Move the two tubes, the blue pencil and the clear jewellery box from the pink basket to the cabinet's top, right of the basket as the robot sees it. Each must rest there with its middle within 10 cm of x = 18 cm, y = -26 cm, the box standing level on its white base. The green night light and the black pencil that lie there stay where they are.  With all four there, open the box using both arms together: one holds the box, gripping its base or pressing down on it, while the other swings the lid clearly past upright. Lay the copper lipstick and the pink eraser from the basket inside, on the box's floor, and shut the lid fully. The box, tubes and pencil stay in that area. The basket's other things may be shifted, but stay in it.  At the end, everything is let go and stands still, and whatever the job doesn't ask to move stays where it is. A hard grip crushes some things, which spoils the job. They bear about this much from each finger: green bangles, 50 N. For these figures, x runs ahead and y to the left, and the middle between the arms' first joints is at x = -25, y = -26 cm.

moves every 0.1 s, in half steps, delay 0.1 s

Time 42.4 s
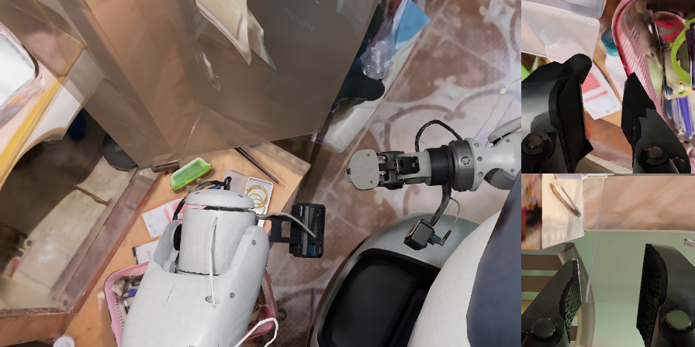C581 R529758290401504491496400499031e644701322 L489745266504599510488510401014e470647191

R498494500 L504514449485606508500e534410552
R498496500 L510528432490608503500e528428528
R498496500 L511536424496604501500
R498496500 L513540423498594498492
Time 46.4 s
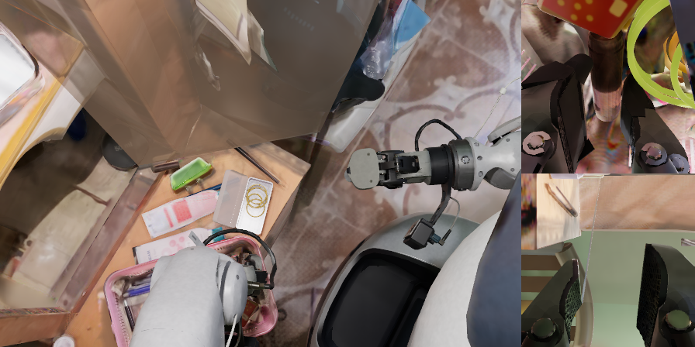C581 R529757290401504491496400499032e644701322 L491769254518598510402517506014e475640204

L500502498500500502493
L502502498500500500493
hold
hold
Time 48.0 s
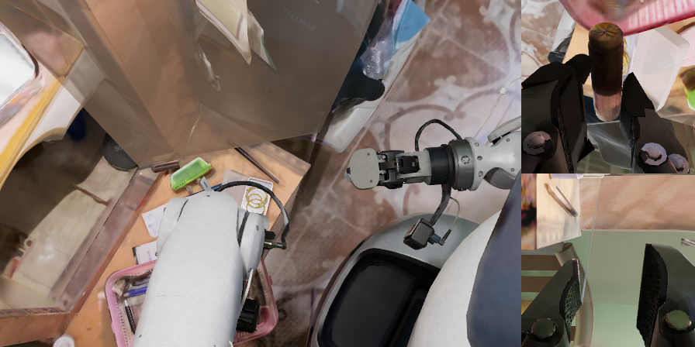C581 R529757290401504491496400499032e644701322 L493748270511599510402509519014e481628209

L508588555500508502490
L501568520
L505524503
hold
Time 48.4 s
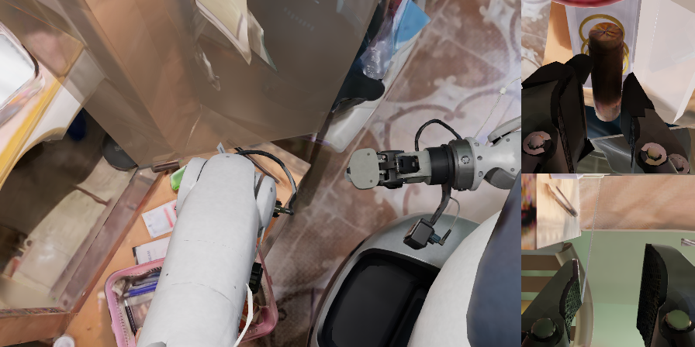C581 R529757290401504491496400499032e644701322 L494760280510599510403507524014e484638220

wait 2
L500516502496502503490
L500534500492502503490
L502536500494502501490
L502526498
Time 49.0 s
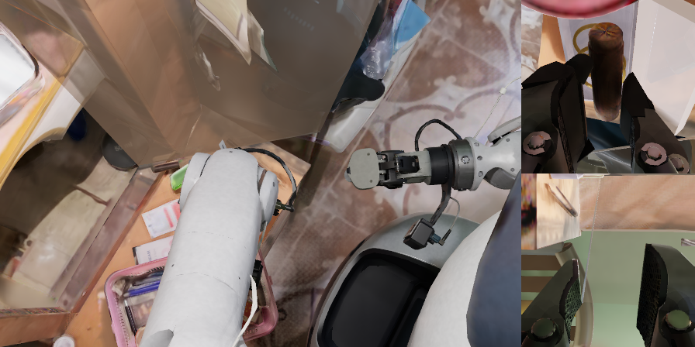C581 R529757290401504491496400499032e644701322 L494763280509599508403507524014e485640222

L502512500500500500514
L504504499500500500505
hold
hold
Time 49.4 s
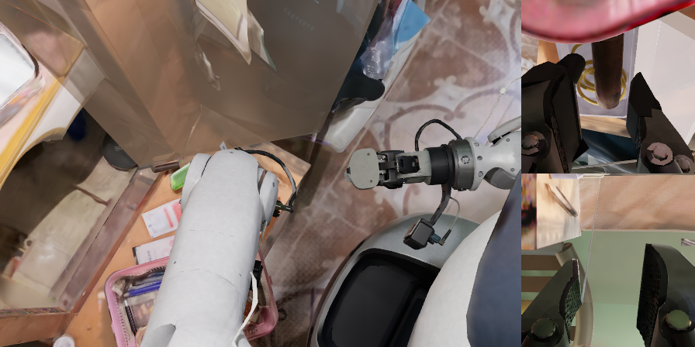C581 R529757290401504491496400499032e644701322 L494765280509599507403507524021e485642223

hold
hold
L504466497
L501430496
L488418473500498500500
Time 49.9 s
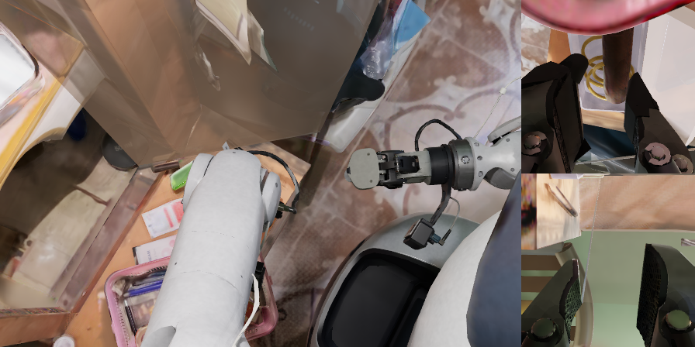C581 R529757290401504491496400499032e644701322 L495762279509599507403507524019e485639221

L478428447500496498500
L469460416500492498500
L461486399500490498500
L466520406497494496500
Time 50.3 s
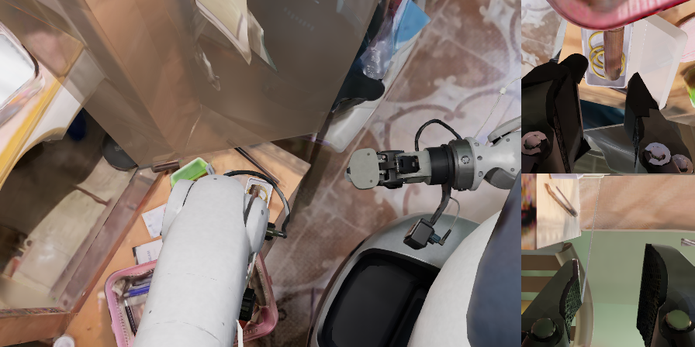C581 R529757290401504491496400499032e644701322 L491751268510599508403508521019e482629211

L473538427
L493560465498506498500
L506576489498510498500
L509550503500506498500
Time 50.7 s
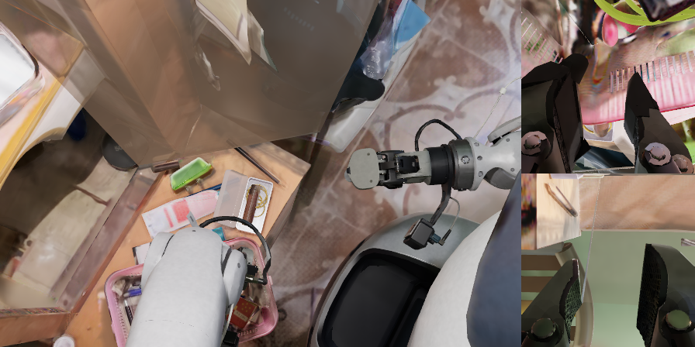C581 R529757290401504491496400499032e644701322 L486757256511599507403509521019e478630205

L502518498e505508518
Le508494511
L496498501
hold
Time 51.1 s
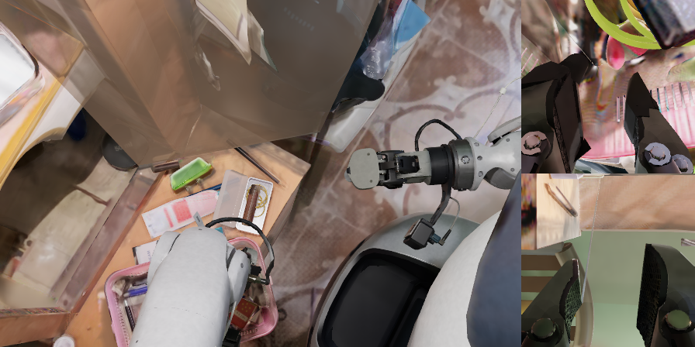C581 R529757290401504491496400499032e644701322 L487763257512599506403510524019e478634209

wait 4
L500518502500494500500
L501536504500486500500
L504538499500490500500
L504528497
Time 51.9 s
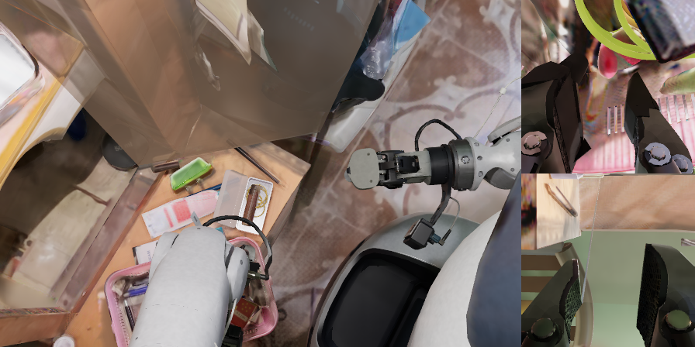C581 R529757290401504491496400499032e644701322 L487767258511599507402510518019e478636210

L502514500500500500481e507504517
L500506500500500500481e508498515
L500502500498500500491
L498502500500500500491
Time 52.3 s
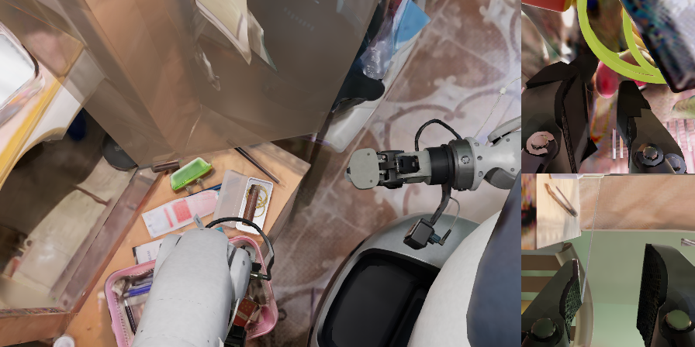C581 R529757290401504491496400499032e644701322 L487770257511599507402510518010e479638212

L500500500500500500491
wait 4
L498478498
L495454497
L490418498
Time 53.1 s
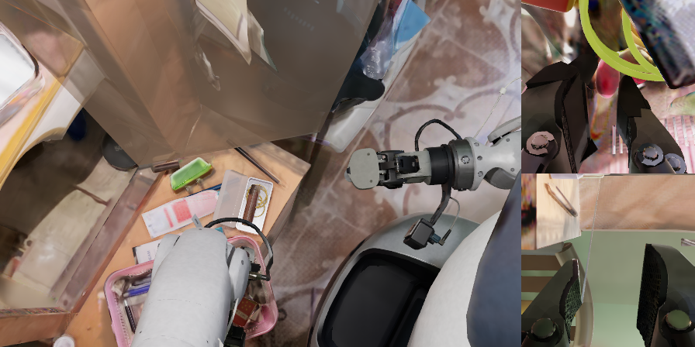C581 R529757290401504491496400499032e644701322 L487769257511599506402510517010e479637212

L487394496498500498491
L510416537496500499491
L534450576496500499491
L557482599493502497491
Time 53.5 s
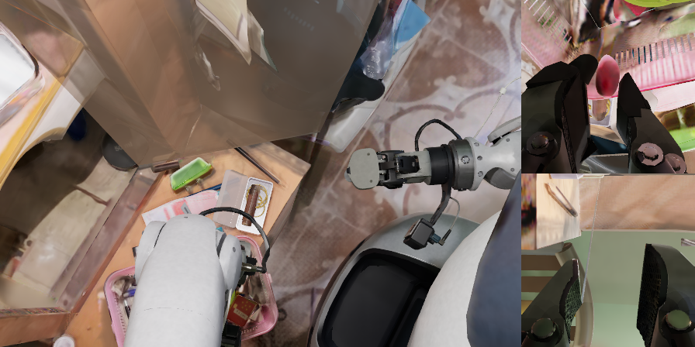C581 R529757290401504491496400499032e644701322 L488751260513599503402512516010e482626209

L560500602494502499491
L545546582
L525584559500502498491
L508562525
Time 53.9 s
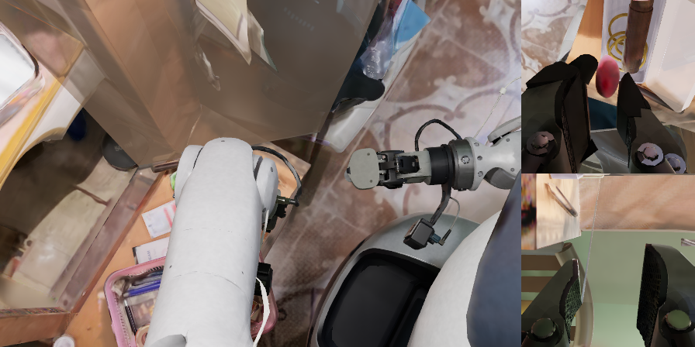C581 R529757290401504491496400499032e644701322 L497752276513599500402513517010e487631221

L505522507
hold
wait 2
L498518502502498500491
L498536502504496499491
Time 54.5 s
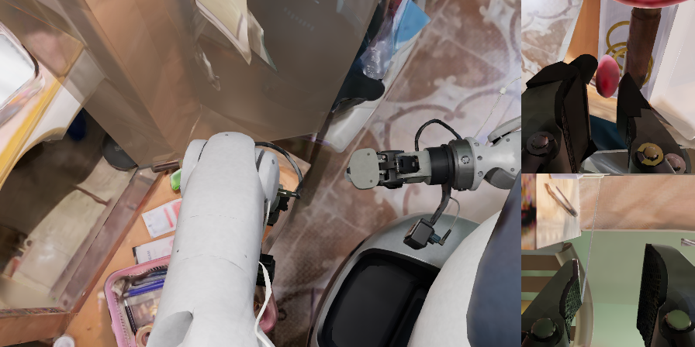C581 R529757290401504491496400499032e644701322 L498760279514599500402514516010e488638225

L500536498
L502524498
L502510500500500500514e489518492
L502504500500500500507e488514488
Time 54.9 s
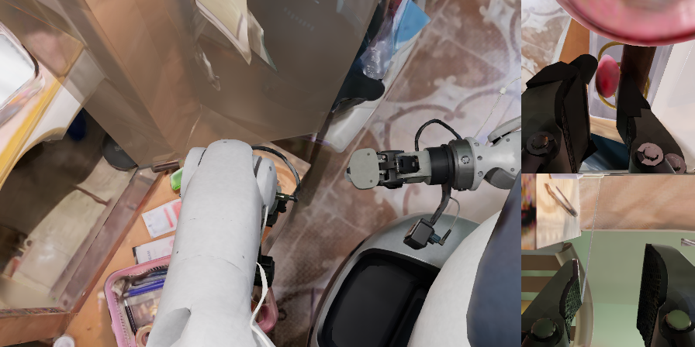C581 R529757290401504491496400499032e644701322 L497766279514599501402514515010e487643226

L504500501
hold
hold
hold
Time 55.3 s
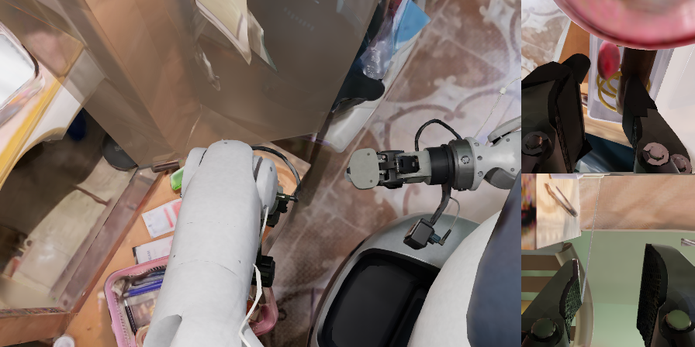C581 R529757290401504491496400499032e644701322 L498766280515599502402514515017e486644225

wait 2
L493472497500500500511
L485442494500500500511
L465430499503502493524
L453436499504504487518
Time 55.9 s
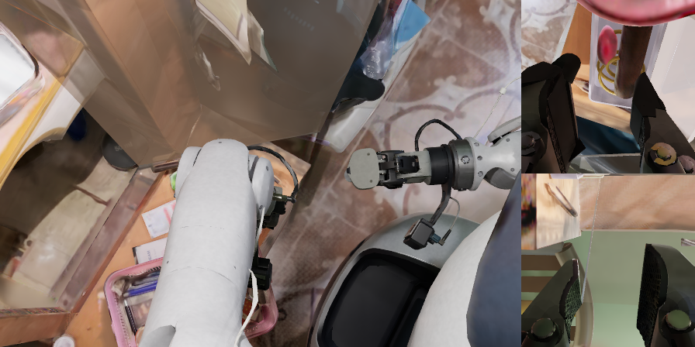C581 R529757290401504491496400499032e644701322 L496759278516599501402516516029e485641222

L440466507508504474511
L438488517514508461500
L451522511509504468500
L469542509505500481500
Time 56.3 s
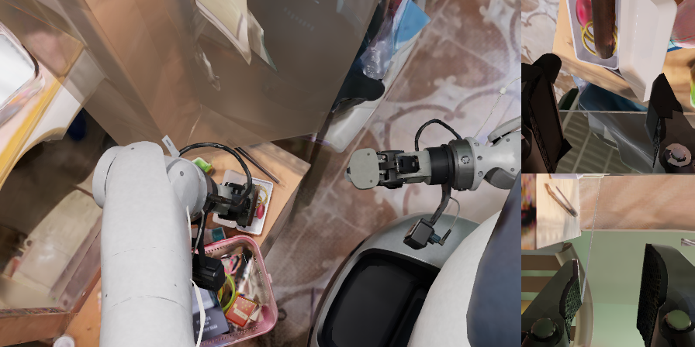C581 R529757290401504491496400499032e644701322 L486753280536593505409534523043e480644216

L495552505502500490500
L504556501
L516524498
L523492494
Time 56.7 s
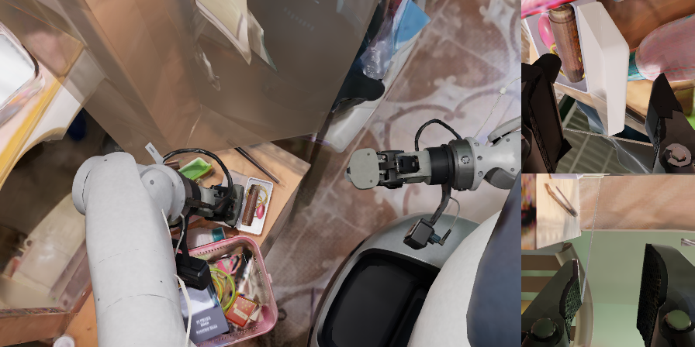C581 R529757290401504491496400499032e644701322 L485763280542591507411539524043e479654217

L519470495e489472481
L516464498e489472479
L522470499
L528476496
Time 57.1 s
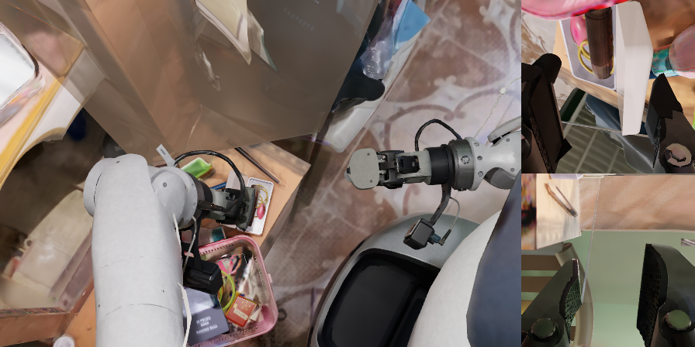C581 R529757290401504491496400499032e644701322 L488759279542591506411540523043e478651215

L531486493503500504500
L533494493503500506500
L533502491505502518500
L531508491509502531500
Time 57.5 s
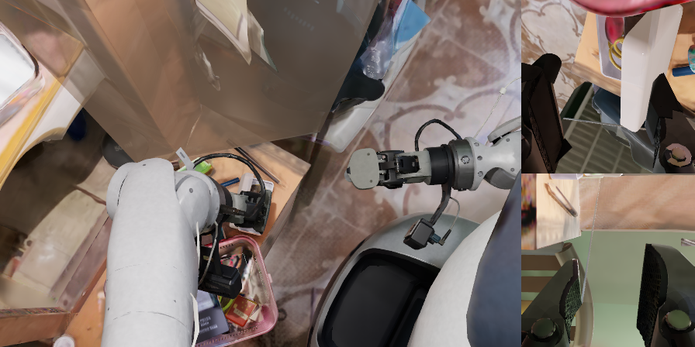C581 R529757290401504491496400499032e644701322 L495757278537592508409535523043e478646213

L533512489506502523500
L535516489502504512500
L521520493
L516518496
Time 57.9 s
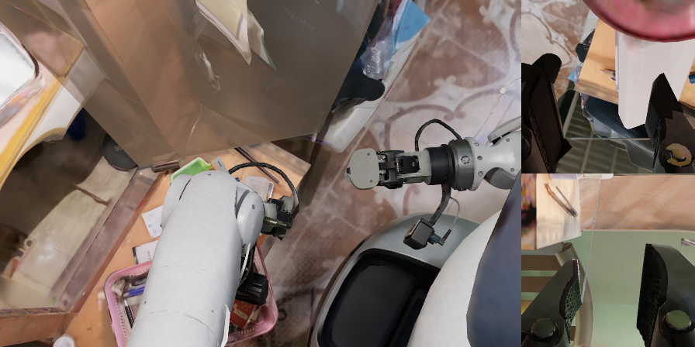C581 R529757290401504491496400499032e644701322 L500760276524596512405521525043e479641213

L503490491
L498462486
L478438477496500515500
L467432467494500527500
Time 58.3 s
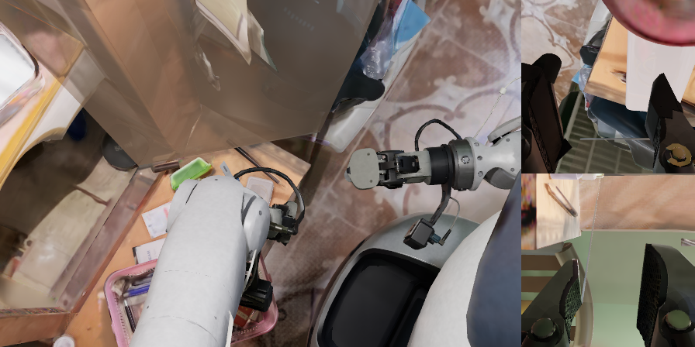C581 R529757290401504491496400499032e644701322 L500756273522597510405519525043e479637212

L462426463493502531500
L460428460493502531500
L477456479496502517500
L493484495
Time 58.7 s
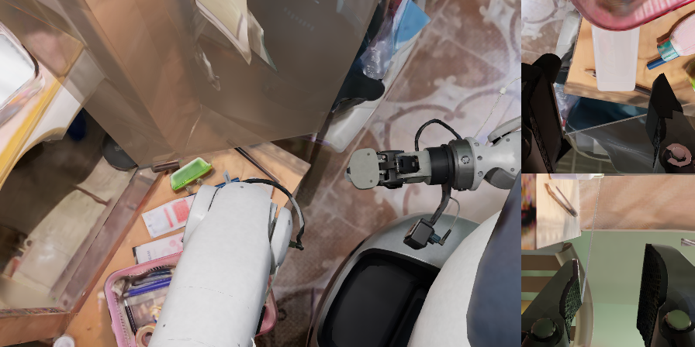C581 R529757290401504491496400499032e644701322 L493744266502600505403501525043e483623208

hold
hold
hold
hold
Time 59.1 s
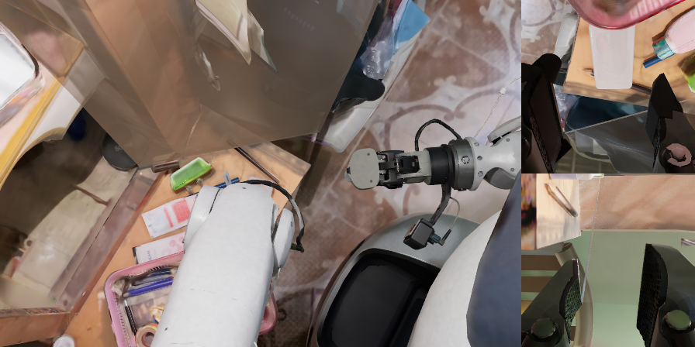C581 R529757290401504491496400499032e644701322 L493743266502600505403500526043e484622208

hold
hold
hold
hold
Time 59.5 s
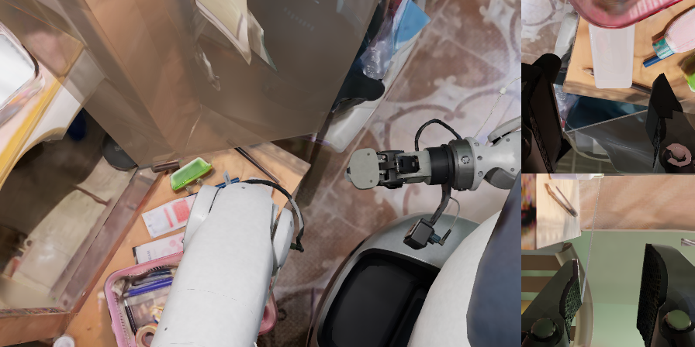C581 R529757290401504491496400499032e644701322 L493743266502600505403500526043e484622208

hold
hold
hold
hold
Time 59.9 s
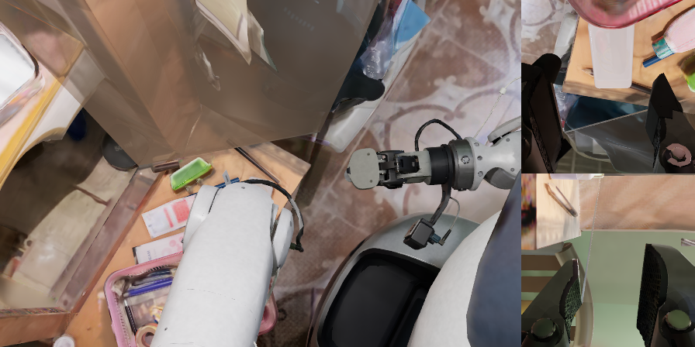C581 R529757290401504491496400499032e644701322 L493743266502600505403500526043e484622208

hold
